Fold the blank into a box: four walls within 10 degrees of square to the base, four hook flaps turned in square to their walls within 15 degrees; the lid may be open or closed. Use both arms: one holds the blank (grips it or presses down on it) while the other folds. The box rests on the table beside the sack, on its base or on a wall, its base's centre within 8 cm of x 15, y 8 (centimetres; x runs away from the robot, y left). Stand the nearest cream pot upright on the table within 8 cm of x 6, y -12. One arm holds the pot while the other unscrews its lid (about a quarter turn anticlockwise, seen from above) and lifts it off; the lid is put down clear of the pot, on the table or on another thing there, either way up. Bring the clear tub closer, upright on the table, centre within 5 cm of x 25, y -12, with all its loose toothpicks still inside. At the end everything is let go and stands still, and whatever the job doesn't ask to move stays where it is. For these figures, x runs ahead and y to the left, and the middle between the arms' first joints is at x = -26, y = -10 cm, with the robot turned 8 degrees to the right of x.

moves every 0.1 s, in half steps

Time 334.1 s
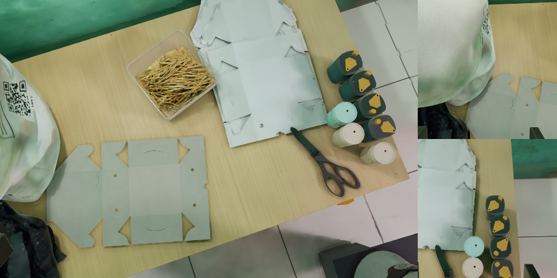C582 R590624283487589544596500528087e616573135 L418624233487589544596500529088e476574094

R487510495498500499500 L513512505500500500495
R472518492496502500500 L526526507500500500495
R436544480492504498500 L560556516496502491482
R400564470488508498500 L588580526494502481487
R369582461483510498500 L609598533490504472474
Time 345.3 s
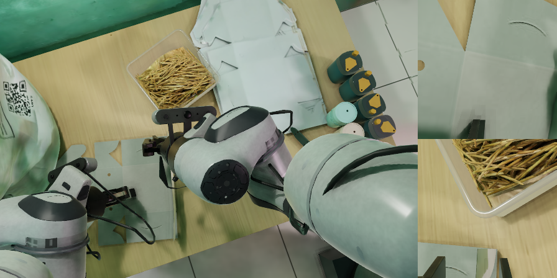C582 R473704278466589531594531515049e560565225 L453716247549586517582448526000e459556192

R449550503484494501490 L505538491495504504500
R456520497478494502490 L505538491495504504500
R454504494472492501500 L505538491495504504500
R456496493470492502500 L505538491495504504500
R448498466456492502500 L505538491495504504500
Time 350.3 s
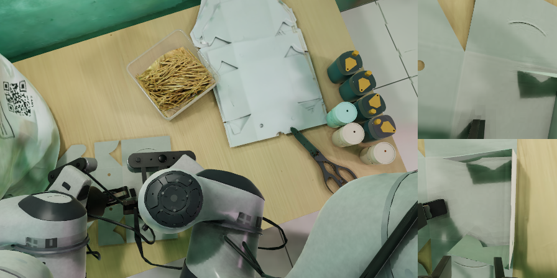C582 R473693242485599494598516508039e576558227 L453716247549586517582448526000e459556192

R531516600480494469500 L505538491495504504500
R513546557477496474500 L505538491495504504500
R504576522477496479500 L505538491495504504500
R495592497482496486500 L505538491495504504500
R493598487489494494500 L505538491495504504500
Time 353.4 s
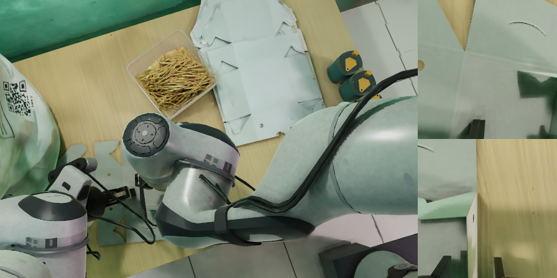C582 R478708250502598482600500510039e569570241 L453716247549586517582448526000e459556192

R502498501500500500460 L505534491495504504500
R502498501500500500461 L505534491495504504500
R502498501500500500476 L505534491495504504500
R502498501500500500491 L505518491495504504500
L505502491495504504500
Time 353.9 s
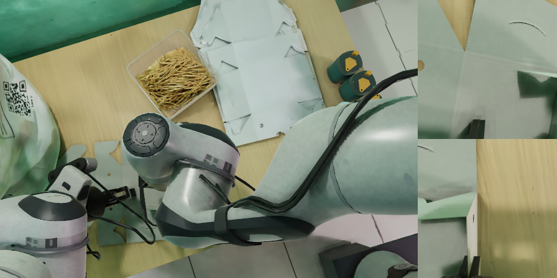C582 R478708250502598482600500510003e569569241 L453716247549586517582448526000e458555191

R503496504 L504462493493500510500
R503496508500502500500 L504424493490496515500
R507490513494500499497 L505386494487484529514
R510486515485498499497 L514354496487474538509
R519478524466494496497 L529346493489468542532e426444267
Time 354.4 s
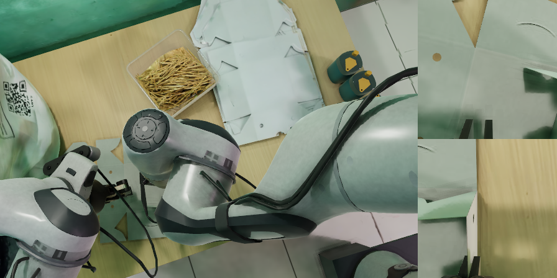C582 R480707252504598481599498510003e570570242 L451707247534594507587466534012e456551179

R522472527448492495497 L541346487491466543519e442460275
R520470535434490497497 L538366488493468539530e462474310
R512476538424490498497 L530386491497472537517e480484345
R504486536424490498497 L515414492499478529508e492492383
R498494530426490499497 L507442488501486516500
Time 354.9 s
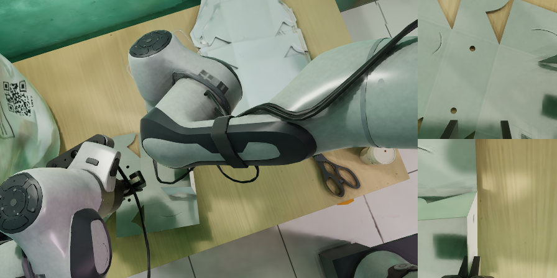C582 R490700262515587452598493518003e574577251 L457690248515599505587484547041e451546158

R492504520440490502497 L498468483501492507500
R492510511457488504497 L492486480
R489516494484486510497 L492492480
R492516480509484514497 L497490485
R497520467535482519497 L498488487
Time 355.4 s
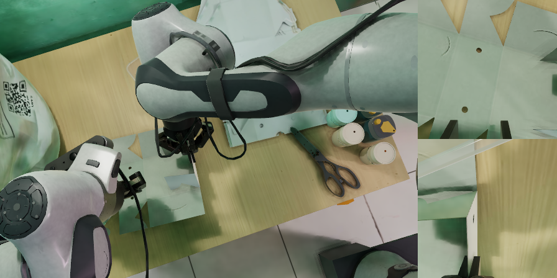C582 R490702265516580442597498525003e573586258 L457689247513599505586486550041e451546154

R506524458556478523497 L498486490
R524528449569478523497 L500488491
R538530450576480524497 L501490494
R548512451577484525497 L500494496
R553492455577486525497
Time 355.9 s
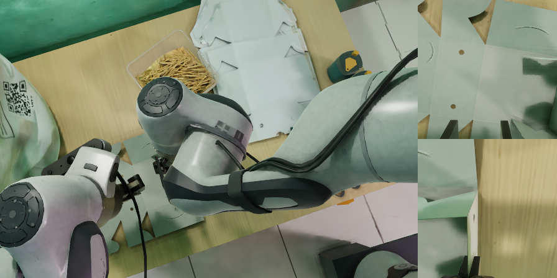C582 R487707259505598482593502536003e575569243 L457687246513599506586486550041e450546151

R554474461577490525497
R553462464576492527497 L499504502
R549462463570496526497 L501504503
R546470463556498523497 L501504503
R534478470538500518497 L501504503
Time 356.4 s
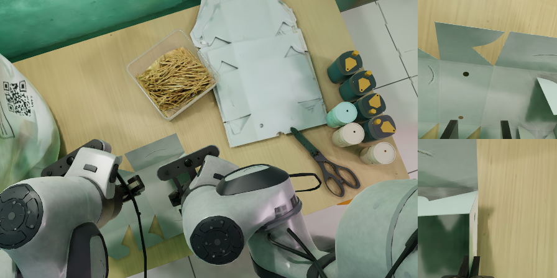C582 R493702253489595529592499540003e576555220 L457687245513599506586486550041e450546150

R521486482520500513497 L499504502
R512492490510500507497 L499504502
R504502502489500499497 L499504502
R502508510475500491497 L499504502
R498516517461498484497 L499504502
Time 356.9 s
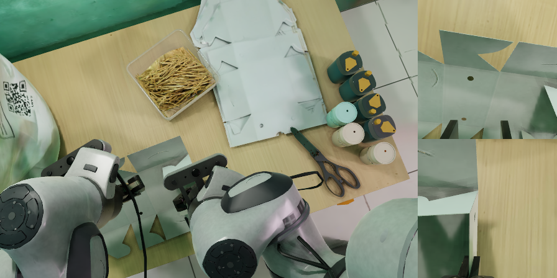C582 R495701253489595530592499539003e577553216 L457687245513599506586486550041e450546150

R494518515462496487497 L499504502
R486526518453498482497 L499504502
R482536513447498481497 L499504502
R473544513440498477497 L498504504
R468544510443498484497 L500504504
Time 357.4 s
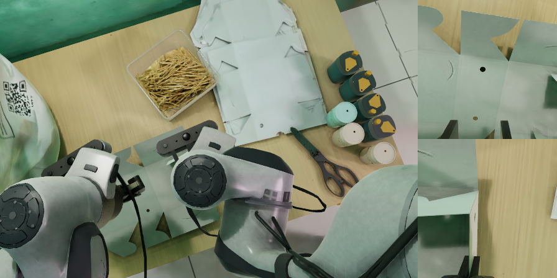C582 R496702258502600506592495540003e577556224 L457687245513599505586486550041e450546151

R466544505447500485497 L500502504
R466540496458500494497 L499500506
R470534489468500497497 L501498507
R474522484478500500497 L501498507
R481512481483500502497 L501498507
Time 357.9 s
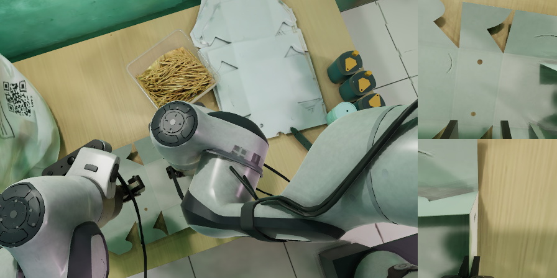C582 R494707260509599489592496540003e574563236 L457687245513599505586486550041e451546151

R482506482487500502497 L500498504
R487504482487500502497
R488504485487500502497
R490506488490500502497
R492506494492500503497
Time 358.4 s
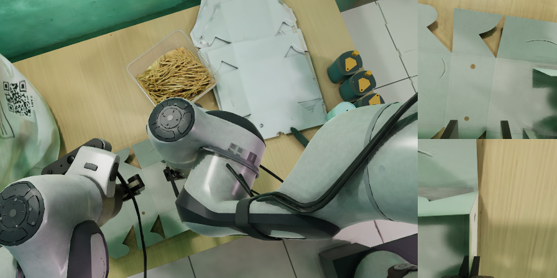C582 R492707258508599485592499540003e574564237 L457687246513599505586486550041e451546151

R495506497
R498504499
hold
hold
hold
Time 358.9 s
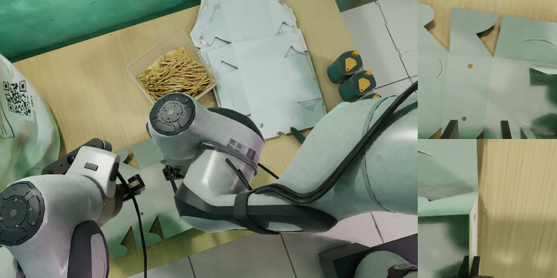C582 R492708258507598483592500540003e574565239 L457687246512599505586486550041e451546153

hold
L494506520
L489512537
L478526576
L469540606
L463550630499504497500
L460560641
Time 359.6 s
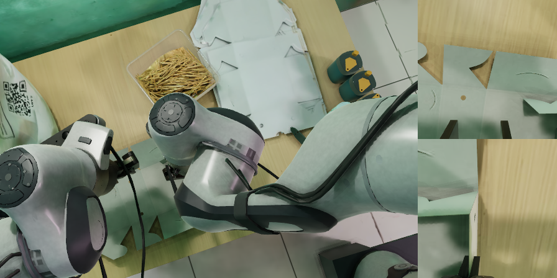C582 R492708258507598483592500540003e574565239 L453690259513599507585486550041e453547166

L460562637496506498500
L463560630
L473568599
L482576569
L490590540498502495500
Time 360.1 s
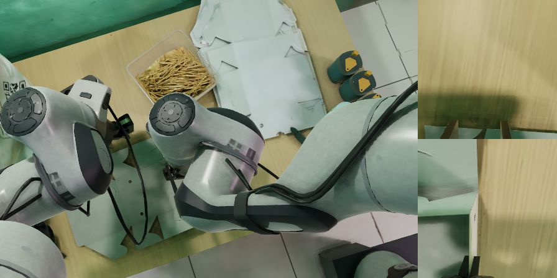C582 R492708258507598483592500540003e574565239 L447702279511599505586488549041e459556191

L495598522500502496500
L503578504
L508556489503502495500
L516514470503502495500
L521478457504500493500
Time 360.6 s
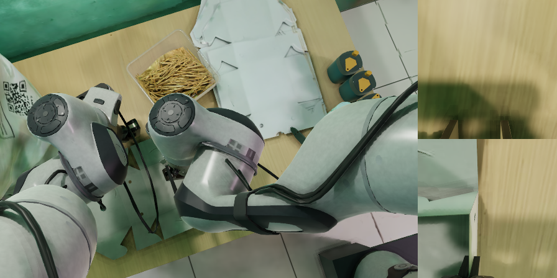C582 R492708258507598483592500540003e574565239 L447716278510599503587490548041e461562201

L528442433504500493500
L535414412505500494500
L540414403505500494500
L538424398504498493500
L528446417503498495500
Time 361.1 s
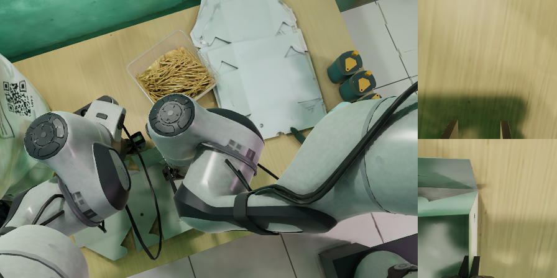C582 R492708258507598483591500540003e574565239 L453708269512599504587488548041e461556191

L514466439
L503478461
L500484475
L498484478
L499484481
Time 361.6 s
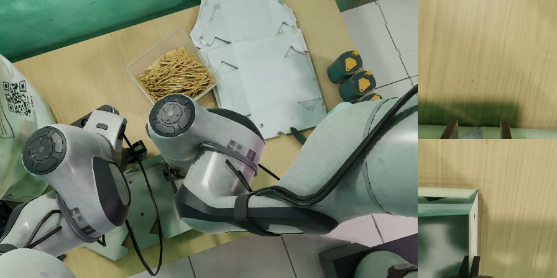C582 R492707258507598483591500541003e574565238 L454707264512599504587487548041e460553186

L500484482
L503484486
L501466494
L498452504
L502442501
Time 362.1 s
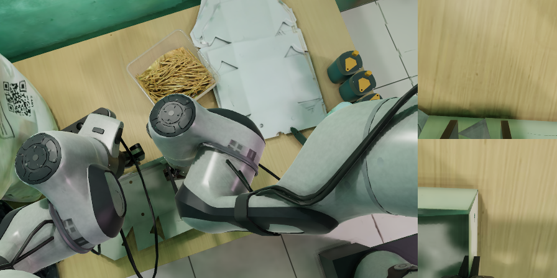C582 R492708258507598483592500540003e574565238 L453702263512599506587487548041e458551180

L506438492
L521458455494504495500
L535476421491508495500
L548494387485514494500
L555504369483518493500
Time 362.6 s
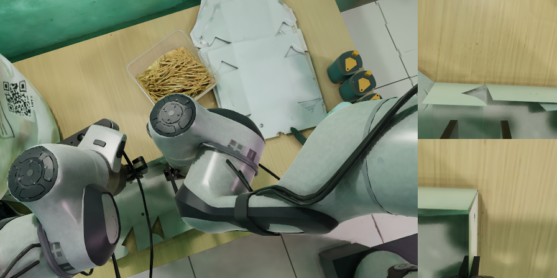C582 R492708258507598483592500540003e574565238 L457696252513599502588488545041e454547168

L560504360481520492500
L560502360481522492500
L560498360480522492500
L560496364478522491500
L554496375480518492500
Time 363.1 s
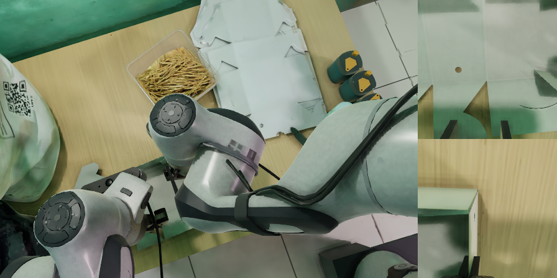C582 R492708258507598483592500540003e574565238 L468699225517598486593489534041e451546155

L550498388481514492500
L537518420486510493500e511500488
L528538447488504493500e523500537
L520570474492500494500
L512598495496500495500
